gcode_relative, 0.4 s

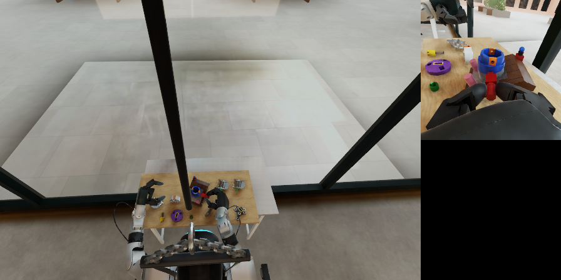R 343 -34 137, 44 87 -25, 90 -42 12, 11, tips -25 70 123, -24 89 121, -58 39 54. L 354 183 207, 31 -94 -18, 78 14 62, 50, tips 16 49 128, 16 104 126, 46 35 50. Camera -75 -17 1056, 66 -4 -75, -5 -100 1

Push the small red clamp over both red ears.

T1 G91 G1 X1.8 Y4.6 Z-0.5 A0.0 B0.0 C0.0 S0.0
T2 G91 G1 X0.0 Y0.0 Z0.0 A0.0 B0.0 C0.0 S54.8
